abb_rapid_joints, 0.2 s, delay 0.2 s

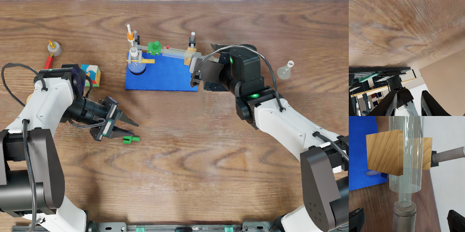R joints 20 100 55 12 -6 -65, 454 -74 150, 76 37 -54, 64 -22 74, 76. L joints 2 104 66 -71 51 -39, 262 134 133, -16 -78 -60, 82 -44 36, 24. Camera 31 33 906, 32 -1 -95, -1 -100 1
T_ROB_R: MoveAbsJ [19.7,100.2,55.3,11.9,-6.0,-65.3], vmax, fine, tool0;
T_ROB_R: g_MoveTo 75.5;
T_ROB_L: MoveAbsJ [2.4,103.5,65.7,-70.9,51.1,-38.9], vmax, fine, tool0;
T_ROB_L: g_MoveTo 24.0;

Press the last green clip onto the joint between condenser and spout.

T_ROB_R: MoveAbsJ [20.0,98.9,54.5,11.4,-5.8,-65.1], vmax, fine, tool0;
T_ROB_R: g_MoveTo 76.0;
T_ROB_L: g_MoveTo 24.1;
